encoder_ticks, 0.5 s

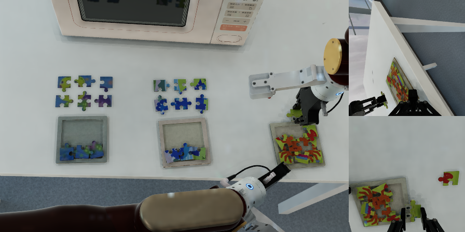R joints 92 43 -117 -67 21 18 62, 508 -340 39, 1 0 -100, 100 1 1, 27. L joints -48 -5 93 -71 34 26 -22, 383 -302 13, 43 -69 -58, -37 45 -81, 0. Camera 168 12 892, 36 -8 -93, -1 -100 8
3093,2538,711,1286,2287,2254,2751,27,1501,1994,3111,1235,2431,2339,1803,0

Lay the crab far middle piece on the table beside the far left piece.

3018,2372,728,1580,2278,2098,2741,22,1500,1994,3112,1236,2432,2340,1798,0
